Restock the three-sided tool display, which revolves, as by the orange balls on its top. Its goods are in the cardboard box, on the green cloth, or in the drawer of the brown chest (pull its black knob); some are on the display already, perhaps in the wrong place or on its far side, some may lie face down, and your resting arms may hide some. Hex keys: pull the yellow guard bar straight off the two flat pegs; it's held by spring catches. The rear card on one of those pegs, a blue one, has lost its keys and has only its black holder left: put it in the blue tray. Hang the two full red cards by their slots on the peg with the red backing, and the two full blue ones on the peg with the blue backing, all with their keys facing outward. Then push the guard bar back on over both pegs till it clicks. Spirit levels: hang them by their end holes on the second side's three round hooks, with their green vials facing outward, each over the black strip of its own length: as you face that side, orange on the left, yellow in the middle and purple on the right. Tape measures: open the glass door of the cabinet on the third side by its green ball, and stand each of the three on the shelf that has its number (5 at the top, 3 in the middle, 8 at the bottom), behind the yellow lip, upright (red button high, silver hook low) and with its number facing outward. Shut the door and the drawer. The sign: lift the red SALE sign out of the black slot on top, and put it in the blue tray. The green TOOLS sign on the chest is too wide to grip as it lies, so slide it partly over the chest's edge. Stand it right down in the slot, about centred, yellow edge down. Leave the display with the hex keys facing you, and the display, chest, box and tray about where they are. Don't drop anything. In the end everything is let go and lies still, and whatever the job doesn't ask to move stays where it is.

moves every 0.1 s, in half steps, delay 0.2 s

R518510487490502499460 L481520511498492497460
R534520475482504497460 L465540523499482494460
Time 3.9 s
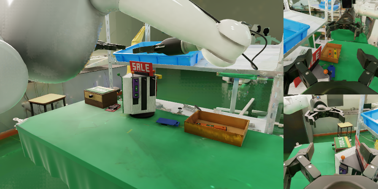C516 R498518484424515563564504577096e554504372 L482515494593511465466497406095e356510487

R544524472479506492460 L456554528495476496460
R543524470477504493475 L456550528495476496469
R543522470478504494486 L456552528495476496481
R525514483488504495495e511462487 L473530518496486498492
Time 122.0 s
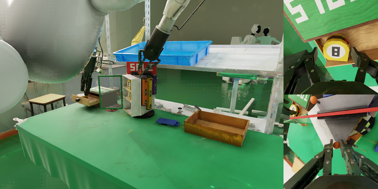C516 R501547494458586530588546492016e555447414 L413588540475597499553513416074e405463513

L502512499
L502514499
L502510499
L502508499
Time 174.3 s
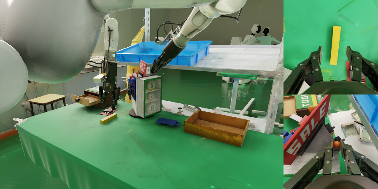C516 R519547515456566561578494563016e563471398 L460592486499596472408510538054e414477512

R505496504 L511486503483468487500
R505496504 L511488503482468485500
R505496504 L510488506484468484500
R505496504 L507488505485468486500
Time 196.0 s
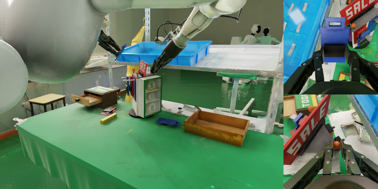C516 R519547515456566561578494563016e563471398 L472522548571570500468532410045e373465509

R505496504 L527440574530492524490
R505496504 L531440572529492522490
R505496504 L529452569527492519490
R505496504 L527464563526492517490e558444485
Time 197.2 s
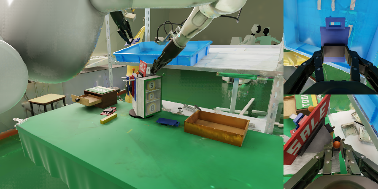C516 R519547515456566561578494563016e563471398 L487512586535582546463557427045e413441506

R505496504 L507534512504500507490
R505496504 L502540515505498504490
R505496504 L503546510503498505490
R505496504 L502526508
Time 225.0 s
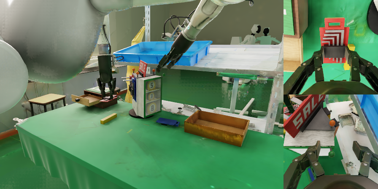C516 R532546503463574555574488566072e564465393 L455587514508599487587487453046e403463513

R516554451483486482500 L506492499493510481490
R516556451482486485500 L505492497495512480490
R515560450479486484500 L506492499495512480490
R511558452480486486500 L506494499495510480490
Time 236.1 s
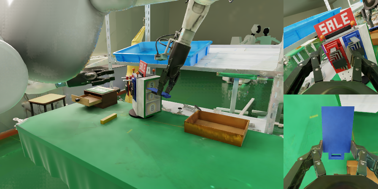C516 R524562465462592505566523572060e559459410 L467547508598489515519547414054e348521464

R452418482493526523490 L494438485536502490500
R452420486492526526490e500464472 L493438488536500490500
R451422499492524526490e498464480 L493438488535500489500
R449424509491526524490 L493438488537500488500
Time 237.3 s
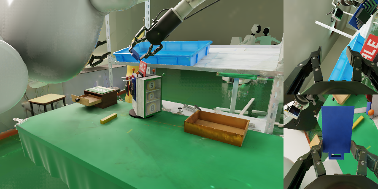C516 R490518473425564519567572520060e559450406 L462509500591459498539589475054e352523467

R445444544485516522490 L497464490520498491500
R452454537487512517490 L500488496
R458460531489510516490
R474474520494506510490
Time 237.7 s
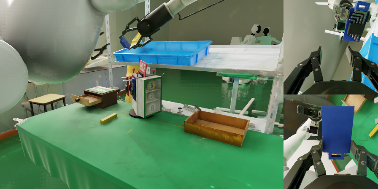C516 R479507482419554522556583503060e556448410 L461502499588454493545588489054e354524469

R479478515495504507490
R477476516492506507490
R477476516494506506490
R482480513497504506490
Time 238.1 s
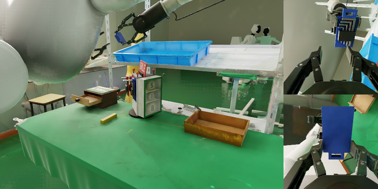C516 R474502487417550523550586495060e555448413 L461502499588454493545589489054e354524469

R484484509497502506490
R486488508
R488488507498502504490
R489486509498502504490
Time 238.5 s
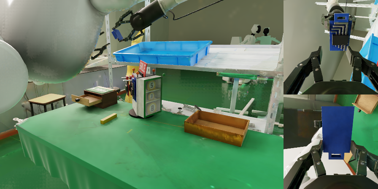C516 R471500489415548524547588492060e554447415 L461502499588454493545589489054e354524469

R488486507498502504490e492490507
R489488504498502504490
R492492502
R496496500
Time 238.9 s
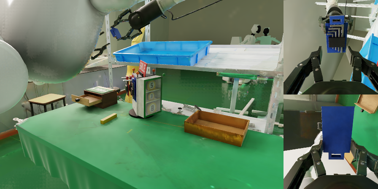C516 R469497490415546525545589489060e554446416 L461502499588454493545589489054e354524469

R497496499
R497496499
R497496499
R497496499
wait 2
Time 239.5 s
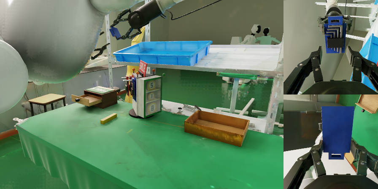C516 R469497490415546525545589489060e553446416 L461502499588454493545589489054e354524469

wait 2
L515494498500504500500
L530488496
L535486496501504497500
L532488495
L526490497500502500500
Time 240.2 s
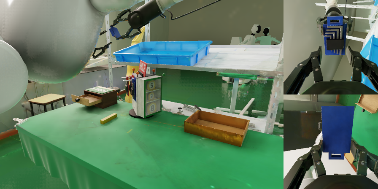C516 R469497490415546525545589489060e553446416 L466500498588454491545588488054e355524470

L519492496
L515494498
L514494496
L514494496
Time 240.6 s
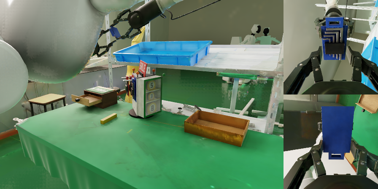C516 R469497490415546525545589489060e553446416 L470498498588454490545588488054e356525471

L514494496
L514494496
L508496498
L503500498500502500478
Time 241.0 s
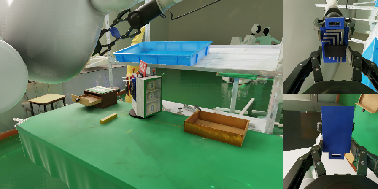C516 R469497490415546525545589489060e553446416 L473496497588454490545588488054e356525471

L502502499500502500478
L502500499500502500486
L501498497499500498488
L501498497499500498488
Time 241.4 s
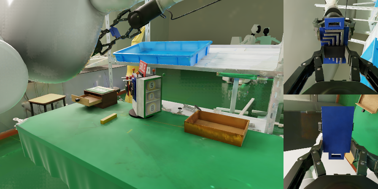C516 R469497491415546525545589489060e553446416 L473497498588454490545589487046e356525471

L501498497500502500488
hold
hold
hold
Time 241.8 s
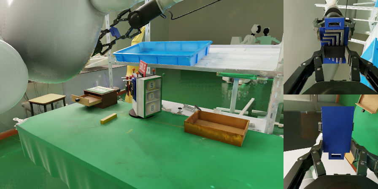C516 R469497491415546525545589489060e553446416 L473497498588454490545588487046e356525471

hold
R502502499500500500514
R502502499500500500513
R500502500500500500510
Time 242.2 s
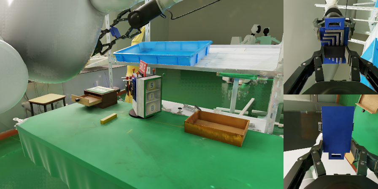C516 R469497491415546525545589489062e553446416 L473497498588454490545588487046e356525471

R502502499
hold
hold
hold
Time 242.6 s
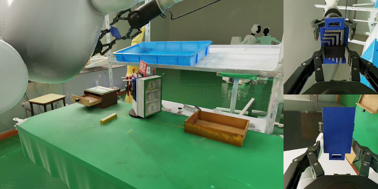C516 R469497490415546525544589489072e553446416 L473497497588454489545588487046e356525471

R512494497
R522490494
R522488494
R518488494
R514490496
R514492496
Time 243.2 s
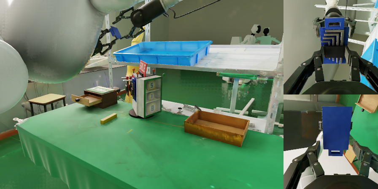C516 R473495489415546524544589489072e553446416 L473496497588454489545588487046e356525471

R512492497
R512490497
R511492498
R504494500
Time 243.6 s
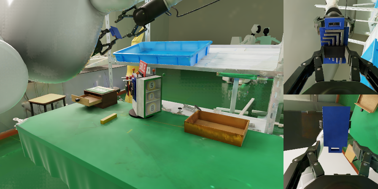C516 R476494488415546525544589489072e553446416 L473496497588454489545588487046e356525471

hold
hold
hold
R515514510499504491460 L500518500490500503490
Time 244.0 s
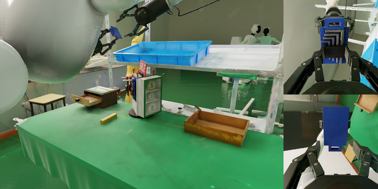C516 R477493488415546525544589489072e553445416 L473496497588454489545588487046e356525471

R533532518497508483460 L499534498482502506490
R546548524496510477472 L501550497476504510490
R550550526498510476491 L502550499473504509490
R541540522498510480500 L502544499477502509490
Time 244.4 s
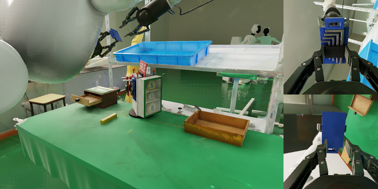C516 R481497490419553527551585486037e553443415 L473501497589455492542588479046e355525470

R542542520497510479500 L500542500477502509490
R548548523495510475500 L499548498476504510490
R541540522497508479500 L501544497479502508490
R541540522497506479500 L499544498479502508490
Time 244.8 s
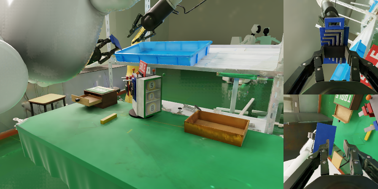C516 R491508496433567532564574479033e550438415 L473511497592461498535585460046e353525466

R548546523496508477500 L501546497473502509490
R543540521495508480500 L501542497477502509490
R542542520495508480500 L500542496479502508490
R546546524495508475500 L499548498475502508490
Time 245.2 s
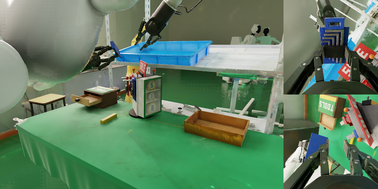C516 R500516500445577533573563474033e547435418 L473519496594466502530579446046e351525463

R542540520497506479500 L499546498477502509490
R543540521497506479500 L500544500479500508490
R551548524496510477500 L499546498475500508490
R543542521495508480500 L501544495476500507490
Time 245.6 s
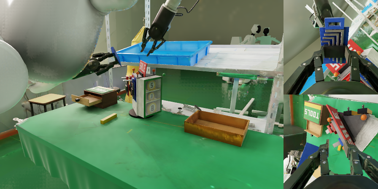C516 R509524505459585533580551468033e543432422 L473528496596471507526570433046e350524461

R544540520495506480500 L500542496479500508490
R549546525496508477500 L501544497476500507490
R544546520497508479500 L500542496476500507490
R522524510497502488500 L500550496472500507490
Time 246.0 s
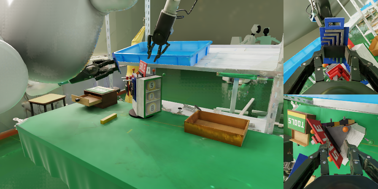C516 R519533510475591532584537461033e539431426 L473537496597478511522558422046e348524459

R508506502 L500560496468500509490
L500566496467500510490
R501504497 L499564494464498510490
R501504497e511510498 L500564496464498510490e498504480
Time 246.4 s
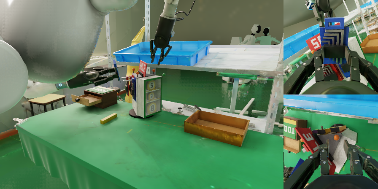C516 R521536511480593532586532460033e537431429 L473548495598486515519540410046e347524457

R502504499e512512497 L499562494466498509490e500506484
L500538496481498504490
L500532496483498503490
L501534497481498504490
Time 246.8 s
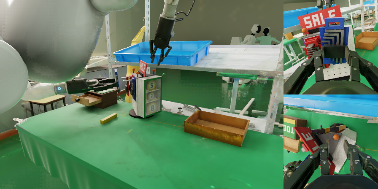C516 R521536511480593531586532460033e538432429 L472559495598495518519521404046e347524455

L500536496482498506490
L501528495486498504490
L505520497489498502490
L508516498491500501490
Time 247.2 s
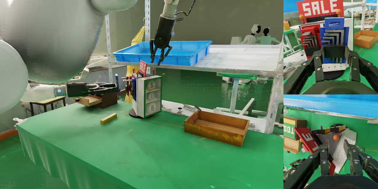C516 R521536511480593531586532460033e538432429 L472565495598500520520509403046e347524454

L511514498492500502490
L512514500494498501490
Re510510497 L509512499494498501490
Re511510496 L508514498492500502490
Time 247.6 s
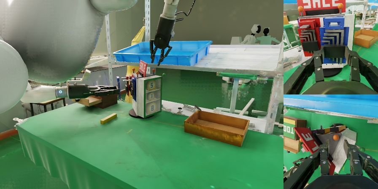C516 R521536511480593531586532460033e538433429 L474568495598502521521504402046e347525454

L506506499
L502504499
hold
hold
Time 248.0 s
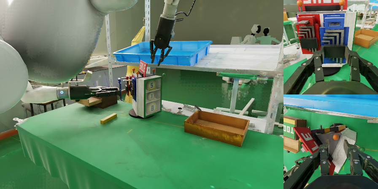C516 R521537511480593531586532460033e539434429 L475570495598503521521501402046e348525454

hold
hold
hold
L506500499
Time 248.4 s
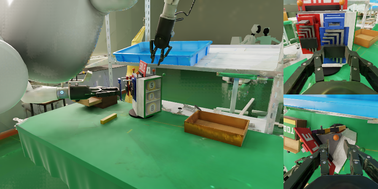C516 R521536511480593531586532460033e539434429 L475570495598504521521501402046e348525454

L509500499
L514500501
L519500501
L522498501
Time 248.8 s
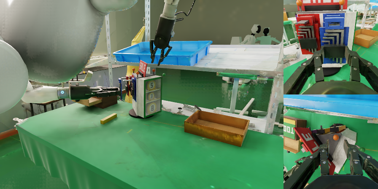C516 R521536511480593531586532460033e539434429 L476570495598504521521501402046e348526455

L524498502
L525500504
L525500504
L515500503
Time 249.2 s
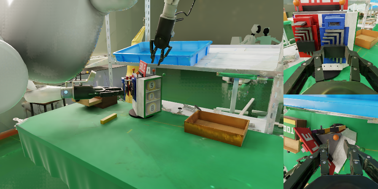C516 R521536511480593531586532460033e539434429 L481570496598504521521501402046e350527455

L513500502
L515502503
L518500503
L512498500
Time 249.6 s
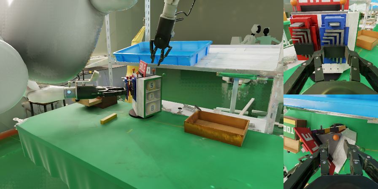C516 R521536511480593531586532460033e539434429 L484570496598504521521501402046e351528456

L510500501
L513502502
L515502503
L510502501
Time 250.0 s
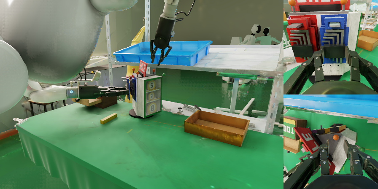C516 R521536511480593531586532460033e539434429 L486570497598504521521501402046e353529456

hold
hold
hold
hold
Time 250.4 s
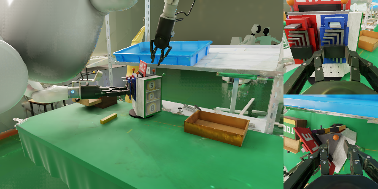C516 R521536511480593531586532460033e539434429 L487570497598504521521501402046e353529456

hold
L500498500498500501514
L500498500498500501510
L497502499501500502507
L496506500
L498504501
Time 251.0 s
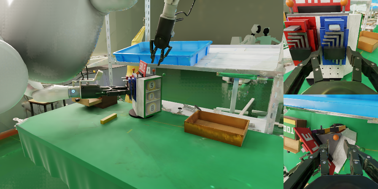C516 R521536511480593531586532460033e539434429 L488569497598504521521501402055e353529456

hold
hold
hold
hold
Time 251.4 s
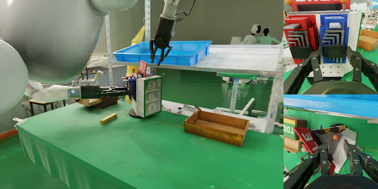C516 R521536511480593531586532460033e539434429 L488570497598504521521501402055e353529456

hold
L481500495
L463500492
L443500489
L435498487
L450504490506508506478
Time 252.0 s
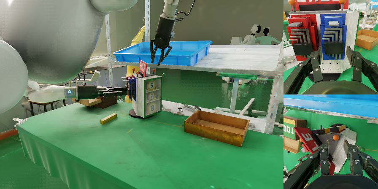C516 R521536511480593531586532460033e539434429 L482570496598504521521501402055e350527456

L470508492513516511478
L485508497518522515486
L493512495520526518500
L495512499523526519500
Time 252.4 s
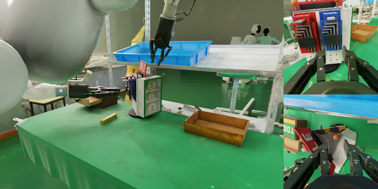C516 R521536511480593531586532460033e539434429 L473572493599510512511509401034e346520461

L495514499522526517500
L495514499522528517500
L493512500522528517500
L492510498522528517500
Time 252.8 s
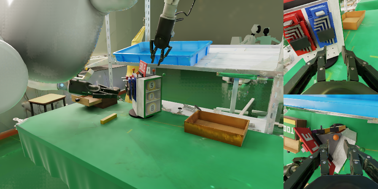C516 R521536511480593531586532460033e539434429 L472575492597523495489524403034e346513472

L494512497522528517500
L495510496522528515500
L495510496522530515500
L494512497521530516500
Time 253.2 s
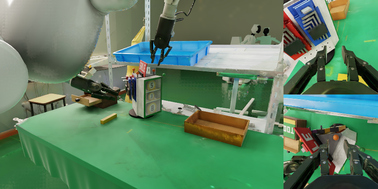C516 R521536511480593531586532460033e539434429 L471577492591537480467535412034e349507483

L493512500522530517500
L494512497521530516500
L496510498521530513500
L495512496521530516500
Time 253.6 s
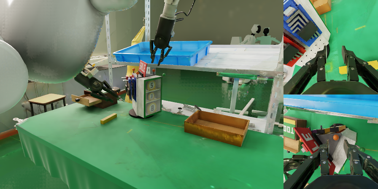C516 R521536511480593531586532460033e539434429 L469580491580551468445541428034e355502491

L497512495521530516500
L497510495520532514500
L494512494518532515500
L495512496518530515500
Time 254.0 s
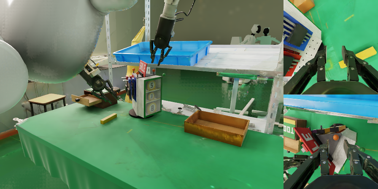C516 R521536511480593531586532460033e539434429 L467583491566565461427543448034e363499499

L495512496520530514500
L494512494520532514500
L493512495518532515500
L494512497518532515500
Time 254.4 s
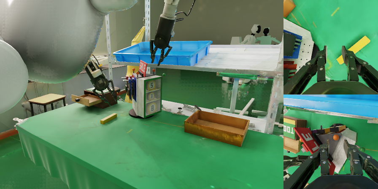C516 R521536511480593531586532460033e539434429 L466586490549576458413540471034e374495506

L495512499518532515500
L494512497518532515500
L494512497518532515500
L494512497516532516500
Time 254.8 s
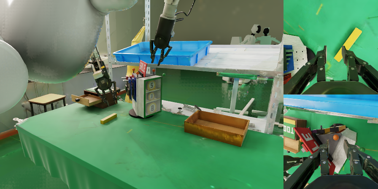C516 R521536511480593531586532460033e539434429 L464589490531586460405532496034e388491511

L494512497516532516500
L492512498518532515500
L492512498518532515500e575462502
L492512498518534515500e578458498
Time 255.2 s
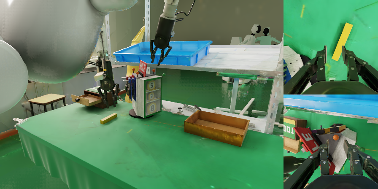C516 R521536511480593531586532460033e539434429 L463592489512593466404520521034e403486512

L497510499518534515500
L497512499516532516500
L493512500516532516500
L494506501510520508500e544478488
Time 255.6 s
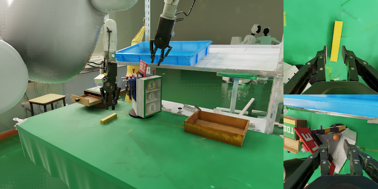C516 R521536511480593531586532460033e539434429 L461594489495597477411506544034e417481512

L498500501504506502500e512480497
hold
hold
hold
